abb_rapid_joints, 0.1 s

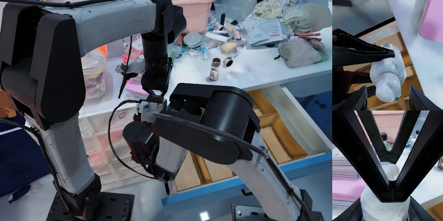R joints 69 131 48 77 74 6, 298 87 74, 100 -9 -3, -10 -100 -2, 40. L joints -26 105 87 -73 -1 -112, 304 82 118, 0 2 -100, 100 -7 0, 42. Camera -89 2 567, 59 9 -80, 10 -99 -5
T_ROB_R: MoveAbsJ [68.5,130.6,48.1,77.0,73.8,6.4], vmax, fine, tool0;
T_ROB_R: g_MoveTo 40.1;
T_ROB_L: MoveAbsJ [-26.5,105.1,87.5,-72.9,-1.0,-112.5], vmax, fine, tool0;
T_ROB_L: g_MoveTo 42.0;

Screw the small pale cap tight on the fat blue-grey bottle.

T_ROB_R: g_MoveTo 29.1;
T_ROB_L: MoveAbsJ [-26.3,105.0,86.8,-72.5,-0.6,-113.3], vmax, fine, tool0;
T_ROB_L: g_MoveTo 41.2;
